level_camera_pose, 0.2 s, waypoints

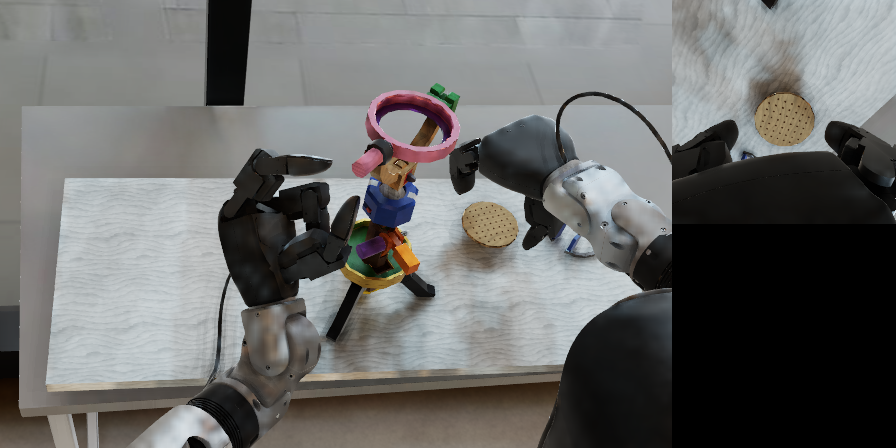R 260 681 573, -1 100 -4, -69 2 73, 77, tips -27 52 126, -26 140 118, -53 60 56. L 71 508 444, 66 -73 19, -66 -45 60, 28, tips 2 64 128, 2 99 131, 42 40 58. Camera 780, 11 78 62, 99 -14 0
R565670393499600496431502573077t500500500i500500500m500500500 L518627361566427519434455560028t500500500i500500500m500500500

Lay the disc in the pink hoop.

R565670393499600496431502573082t500501500i500499500 L518627361566428519434455560033t500501500i500499500
